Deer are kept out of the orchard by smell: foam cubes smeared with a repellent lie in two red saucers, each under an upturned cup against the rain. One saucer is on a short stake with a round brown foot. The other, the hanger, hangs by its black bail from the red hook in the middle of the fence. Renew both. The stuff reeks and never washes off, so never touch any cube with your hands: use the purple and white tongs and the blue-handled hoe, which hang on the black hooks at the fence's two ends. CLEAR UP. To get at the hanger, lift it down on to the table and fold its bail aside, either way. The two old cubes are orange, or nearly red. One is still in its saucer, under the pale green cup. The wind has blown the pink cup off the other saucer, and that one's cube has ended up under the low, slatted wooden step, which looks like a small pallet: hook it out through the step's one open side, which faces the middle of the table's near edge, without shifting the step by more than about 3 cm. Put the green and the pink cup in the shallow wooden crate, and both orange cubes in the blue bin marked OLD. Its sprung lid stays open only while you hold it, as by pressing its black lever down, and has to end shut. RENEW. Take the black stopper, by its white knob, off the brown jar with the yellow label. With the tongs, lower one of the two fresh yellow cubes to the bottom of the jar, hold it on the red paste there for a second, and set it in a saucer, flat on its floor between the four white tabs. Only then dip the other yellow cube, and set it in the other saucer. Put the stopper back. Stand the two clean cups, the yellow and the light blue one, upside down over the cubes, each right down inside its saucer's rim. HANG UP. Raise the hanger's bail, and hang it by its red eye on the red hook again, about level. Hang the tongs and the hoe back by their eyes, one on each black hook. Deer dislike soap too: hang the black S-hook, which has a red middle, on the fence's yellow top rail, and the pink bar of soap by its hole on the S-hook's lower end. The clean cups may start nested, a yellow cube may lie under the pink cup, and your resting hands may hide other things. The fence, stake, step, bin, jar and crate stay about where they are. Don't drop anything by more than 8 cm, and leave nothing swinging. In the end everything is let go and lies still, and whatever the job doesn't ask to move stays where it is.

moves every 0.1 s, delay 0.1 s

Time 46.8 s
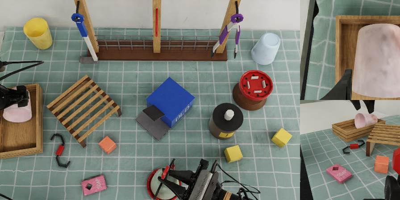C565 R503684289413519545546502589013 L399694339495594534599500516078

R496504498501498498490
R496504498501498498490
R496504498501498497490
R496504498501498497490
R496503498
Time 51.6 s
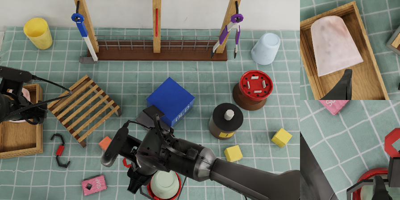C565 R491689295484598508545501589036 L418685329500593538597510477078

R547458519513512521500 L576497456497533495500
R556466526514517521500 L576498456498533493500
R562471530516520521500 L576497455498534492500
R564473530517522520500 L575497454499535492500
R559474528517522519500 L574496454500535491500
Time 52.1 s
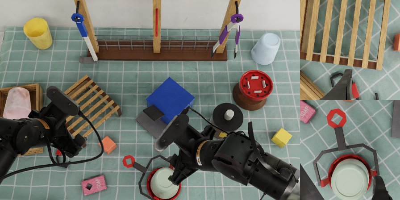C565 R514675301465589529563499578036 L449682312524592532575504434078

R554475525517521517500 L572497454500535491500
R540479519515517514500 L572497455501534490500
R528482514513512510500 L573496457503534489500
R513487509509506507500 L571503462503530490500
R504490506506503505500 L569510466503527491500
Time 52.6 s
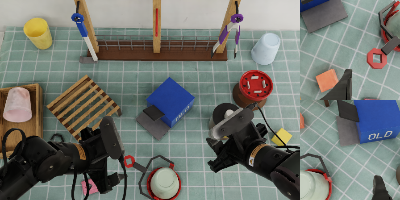C565 R535669308463576554581499558036 L479679293548586517533499406078

R499491503504500504500 L552519480502516494500
R498492502504500504500 L536524492501508497500
R498492502504500503500 L518520498
R498492502504500503500 L508514499
R498493502503500502500 L503509498
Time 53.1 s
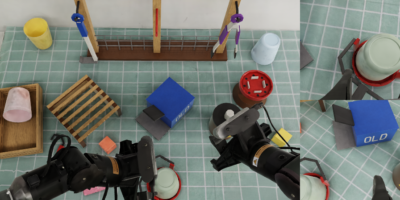C565 R536668309462574556582499557036 L496683287557582509515501401078

R498496501 L501508498
R499498501 L501508498
L500508498
L500506498
L500503499
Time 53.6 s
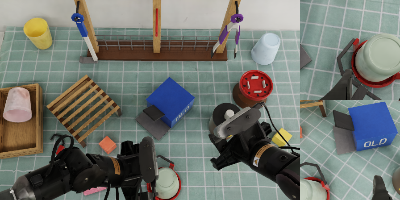C565 R535667309461572558583499556036 L496685287556582509515500401078

hold
hold
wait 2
L506508501
L512516502
L518525503
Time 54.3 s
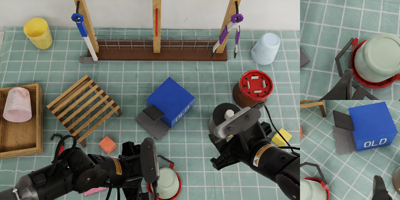C565 R535667309461572558583499556036 L497687287556582508515500401078

L522529504
L520525503
L516520503
L509510502
L504504501
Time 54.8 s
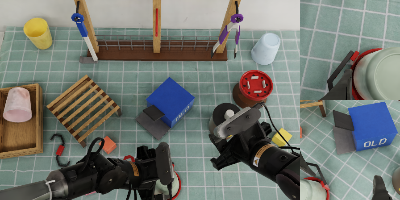C565 R535667309461572558583499556036 L504697287556583508515500401078

hold
hold
hold
L500500500500500499469
L500500500500500499469
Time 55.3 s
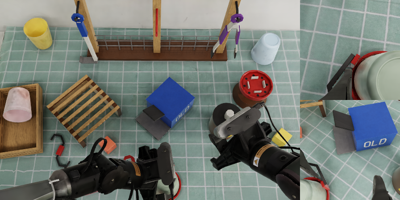C565 R535667309461572558583499556036 L505698288556582508515500401072

L500500500500500500481
L500500501500500500488
L500500501500500500488
L500500501500500500488
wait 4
L500489500
L500478499
L500460499
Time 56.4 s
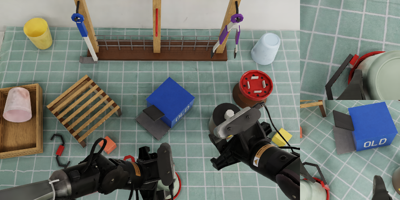C565 R535667309461572558583499556036 L505697287556582507514499401060

L500445500
L492439503501497499490
L483438505501494499490
L459450512500485499490
L439460520500477499490
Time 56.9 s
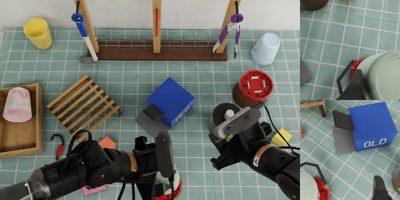C565 R535667309461572558583499556036 L503678288556582510518499402060

L425475525499469500490
L420488525499466500490
L420499524499464501490
L421504523499463501490
L424507522499463502490
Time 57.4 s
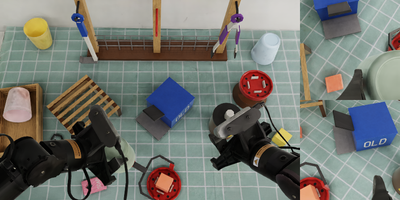C565 R535667309461572558583499556036 L473670300547582532558498419060

L426508521500463502490
L428509520500463502490
L429509519501463501490
L429509519501462501490
L429508519502462501490
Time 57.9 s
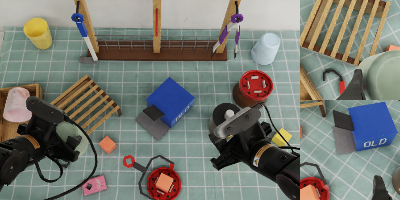C565 R535667309461572558583499556036 L444674310522584549592499460060

L427508520503462501490
L425510520503463502490
L424515519502464501490
L423519518502465501490
L443528513503474500490
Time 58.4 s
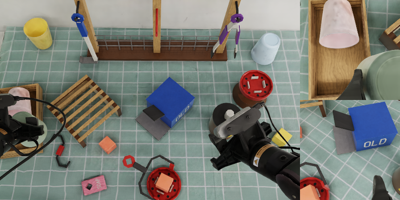C565 R535667309461572558583499556036 L414679318493583555599500513060

L463536509503484501490
L482539505502492501490
L491537504502497501490
L495527503
L497520503
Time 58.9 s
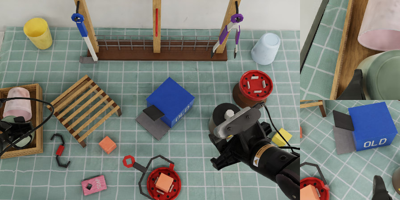C565 R535667309461572558583499556036 L402695321483584552595500532060

L498509503
L498503502
hold
hold
hold
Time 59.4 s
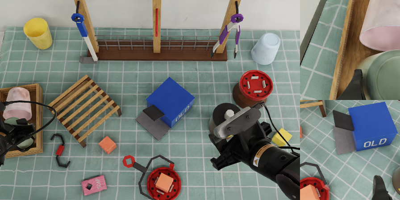C565 R535667309461572558583499556036 L401699321482583554595500532060

R502498510500503500530 L499501500500499501517
R505497521500507499530 L499501500500500501517
R511494544500515498517 L501494496500500500511
R516493562499521498500 L504487492
R520492576500526499500 L507476484
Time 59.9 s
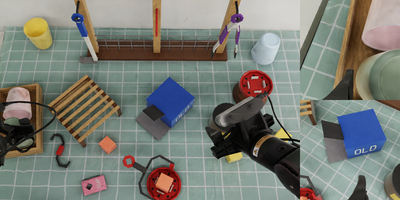C565 R537664317467572561587498549065 L401699321481583553595500532076

R521491582501527499500 L509466479
R522491585502527501500 L508466481
R523491586503526502500 L507470483
R521497582504523503500 L505481490
R519502578504521503500 L503488495
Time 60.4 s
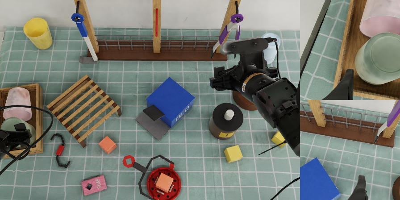C565 R546661350492572569599497514066 L403689314482583553595500532076

R513511560503514502500 L502492499
R508517543501507501500 L501493500
R505515523 L501493501
R503508511 L501492501
R502503505 L501494501
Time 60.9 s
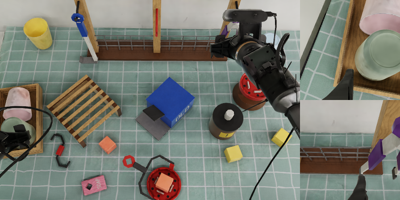C565 R550666369502570571600499499066 L404688313482583553595500532076

R502501504 L501496500
R502502503
R502502503
R502502502
R501502501
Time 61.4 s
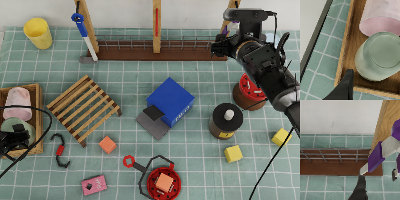C565 R551666370502570572600499499066 L404686313481582553595500532076

hold
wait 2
R500507507
R500513514
R500520522
R500524527
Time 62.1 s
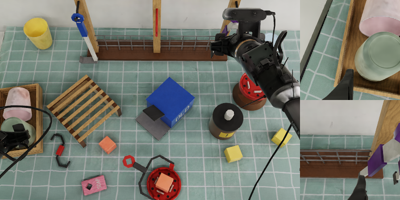C565 R551669373502570571600499499066 L404686313482582553595500532076

R500521524501500500500
R500516520
R500507512
R500501506
R501498502
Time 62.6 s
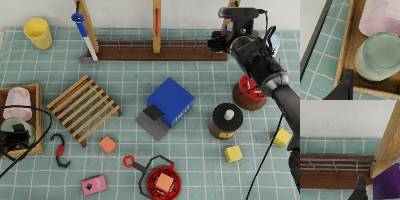C565 R551677381502570571600499499066 L404686313482582553595500532076

R501497501
R501497501
R501498500
hold
hold
hold
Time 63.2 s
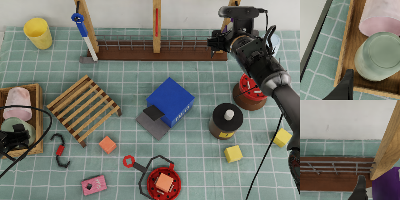C565 R551677381502570572600499499066 L404686313482582553595500532076

hold
R500499500500500500460
R500499500500500500460
R500499500500500500463
R500499500500500500481
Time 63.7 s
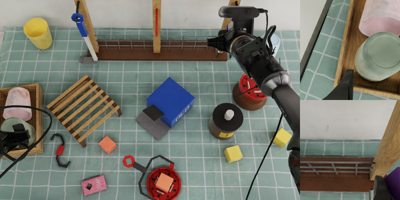C565 R551677381502570572600499499030 L404686313482582553595500532076

R500500500500500500489
R500500500500500500489
R500500500500500500489
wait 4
R500496495
R499492489
R500490483
R500489479
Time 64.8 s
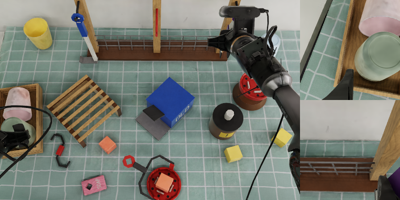C565 R551676380502569572600499499026 L404686313482582553595500532076

R500485473
R501483469
R498480461499500500490
R493478456499499500490
R472481450498493500490
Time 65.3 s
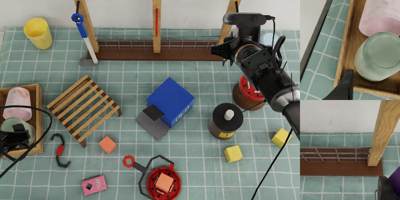C565 R551669369501569572600499499026 L404686313482582553595500532076

R456486446496489500490
R443491445495484500490
R437493445495482500490
R435494446496481500490
R434495446497481500490
